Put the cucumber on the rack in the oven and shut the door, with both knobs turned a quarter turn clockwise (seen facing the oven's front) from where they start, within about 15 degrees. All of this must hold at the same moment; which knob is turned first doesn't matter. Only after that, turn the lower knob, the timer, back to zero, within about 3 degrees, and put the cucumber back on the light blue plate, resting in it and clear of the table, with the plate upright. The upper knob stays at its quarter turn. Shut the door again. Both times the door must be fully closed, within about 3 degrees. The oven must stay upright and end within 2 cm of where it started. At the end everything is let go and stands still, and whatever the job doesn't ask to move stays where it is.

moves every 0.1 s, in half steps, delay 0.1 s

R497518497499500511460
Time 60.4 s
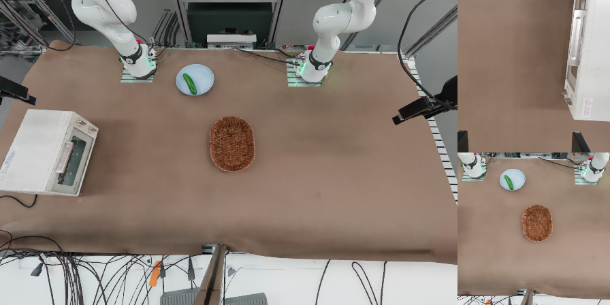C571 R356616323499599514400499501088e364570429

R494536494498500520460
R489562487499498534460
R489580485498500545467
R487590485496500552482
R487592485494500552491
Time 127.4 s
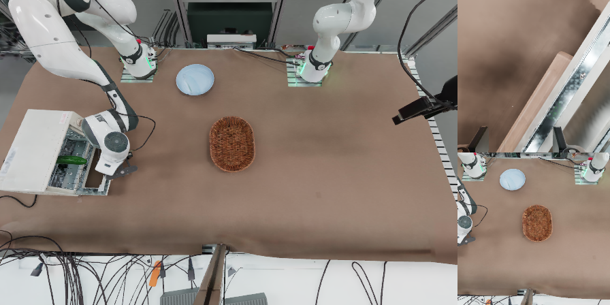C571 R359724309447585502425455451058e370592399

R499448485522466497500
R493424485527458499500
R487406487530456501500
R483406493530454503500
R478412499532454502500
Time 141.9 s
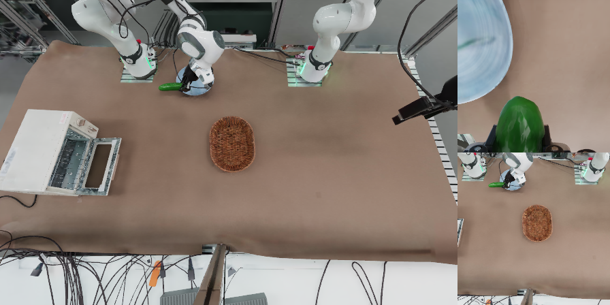C571 R436709410439579498499497400037e394573434

R547506573507508502490
R551514576507508502490
R553520577509508501490
R554524581509508501490
R556534587509508501490
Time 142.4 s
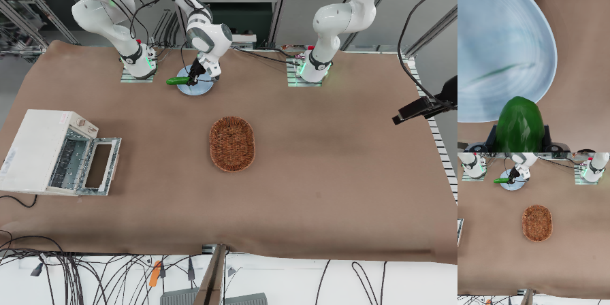C571 R445712422439580498499497400037e399576433

R557540589507508502490
R549540578508508504490
R544548570508508504490
R538550557507508502490
R530544540505506503490
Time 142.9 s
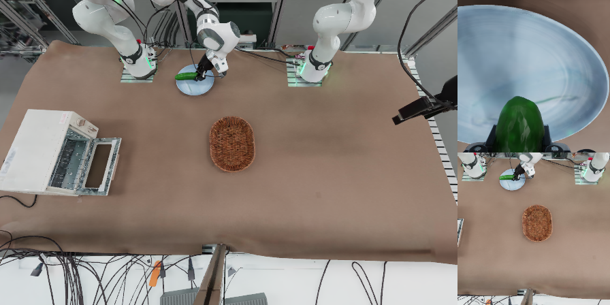C571 R453718435439579500498498400037e407582430

R523546524504506501490
R519544513
R515544506
R514540504
R512530504
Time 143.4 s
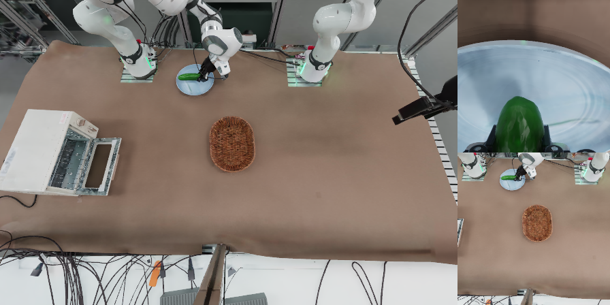C571 R455725438438578503496500400037e412587426

R513526506
R513524506
R512526504
R512528504
R512526504
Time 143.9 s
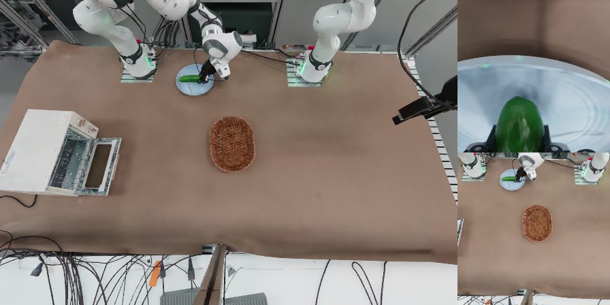C571 R455729438438578503496500400037e413589425

R512522504
R512516504
R512512504
R512510504
R512508504
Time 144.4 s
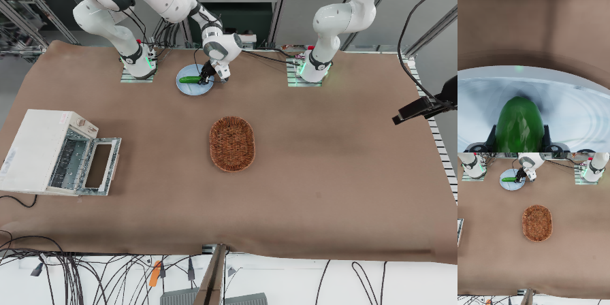C571 R455731438438578503496500400037e414591424

R510508505
R508506504
R503504503
hold
hold
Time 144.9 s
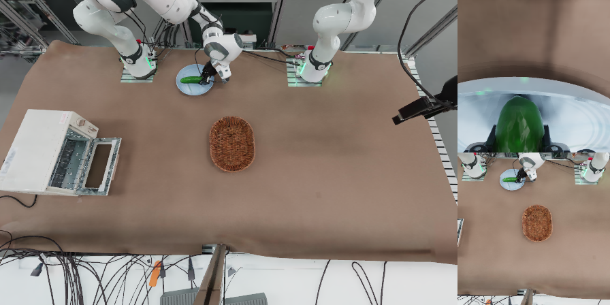C571 R456732439439579503495500400037e415592424

hold
R500500500500500500521
R500500500500500500521
R500500500500500500521
R500500500500500500516
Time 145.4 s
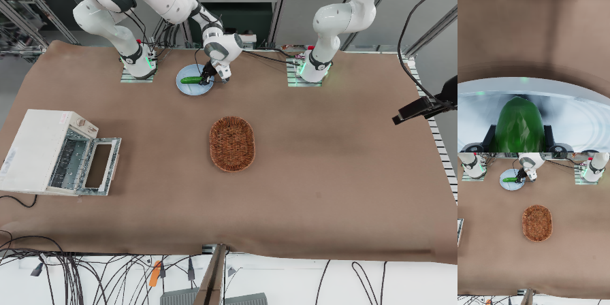C571 R456732439439579503495500400048e415592424

hold
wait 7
R505472496
R511444494
R498410475
R482382458
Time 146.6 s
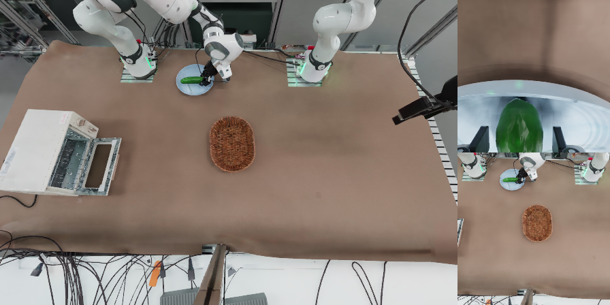C571 R458730438439579503495500400058e414591424

R457390441503500503460
R439408432505500503460
R423432433505500503460
R412456439508500504460
R407470442508500506474
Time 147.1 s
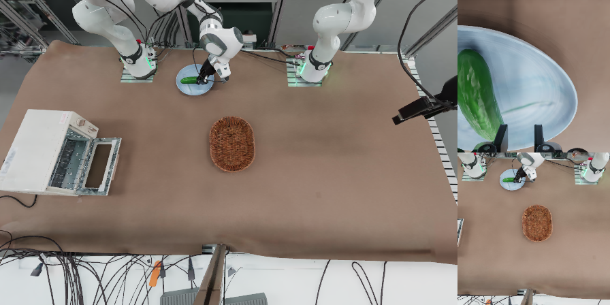C571 R455717425439579501495497400022e406583426

R408480440508500504483
R428484454505498503494
R431486451
R431488445503496501500
R425488432
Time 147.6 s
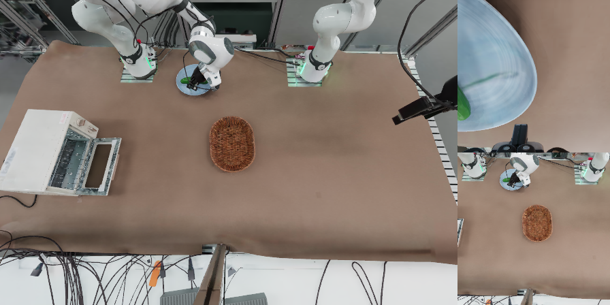C571 R443716414437577504493499400000e400580426

R435488444
R434490440
R431490439502494499500
R425490432503494501500
R435488446503494501500
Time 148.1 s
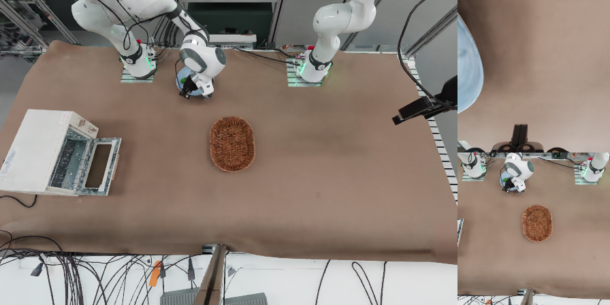C571 R433716402436576504493499400000e397579424

R433490444
R432490442
R425490434502494499500
R436488447
R434488446
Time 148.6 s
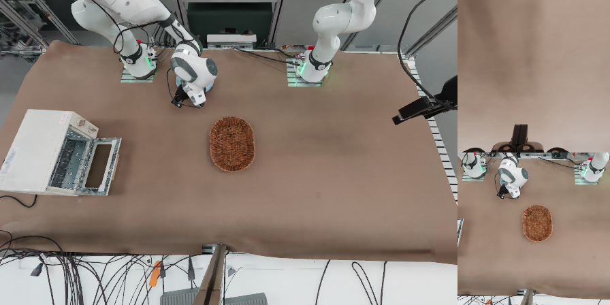C571 R423717390434575504493499400000e393579422

R433488444503496501500
R426488436503494501500
R439488449
R438488447
R437488443504496501500
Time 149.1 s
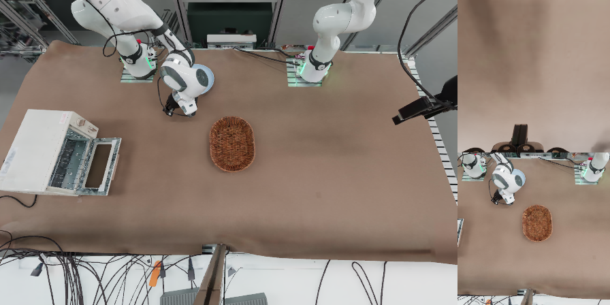C571 R413718379433574504493499400000e390579420

R432488434
R444488445
R445490442
R446492438504496501500
R439494432
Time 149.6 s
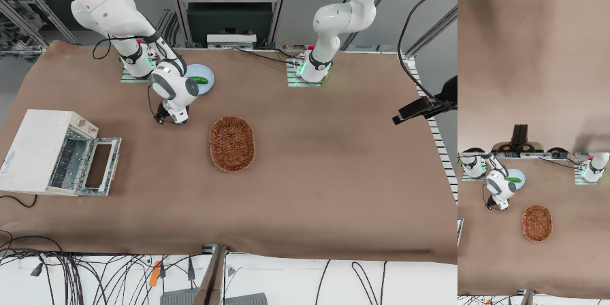C571 R403717368432573503494499400000e387579418

R450498445
R449502441
R448506437504496501500
R442508429504496501500
R453508442506498500500
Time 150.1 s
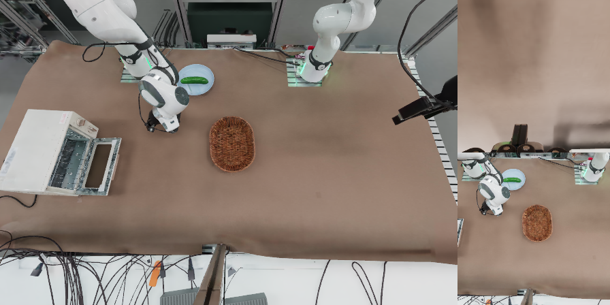C571 R393716356431572502494497400000e384580415

R451510441506498500500
R447510435506498500500
R442508427507498502500
R451508441506498500500
R448516444506498500500
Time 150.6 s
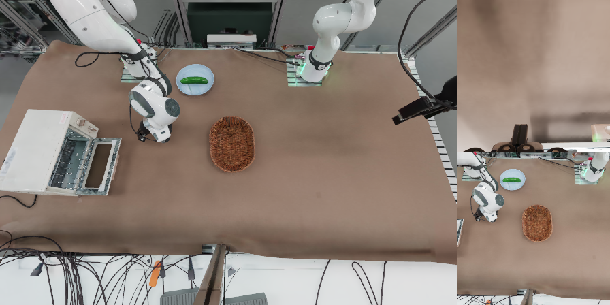C571 R384717345430571502494497400000e382583411

R442524446506496500500
R438528447506496500500
R430542460506498500500
R425554472506498498500
R431554483508498497500
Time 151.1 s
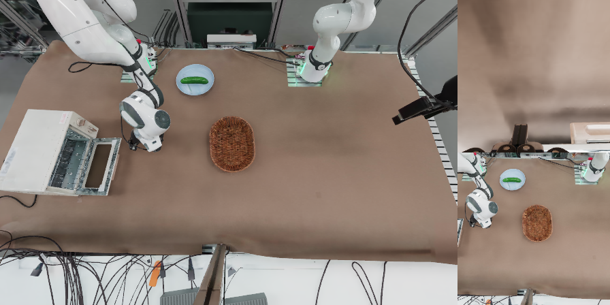C571 R373721336429570502494497400000e380587405

R428552492508496497500
R423548498506496498500
R430522500504496501500
R437498506505498503500
R446452509504498507500
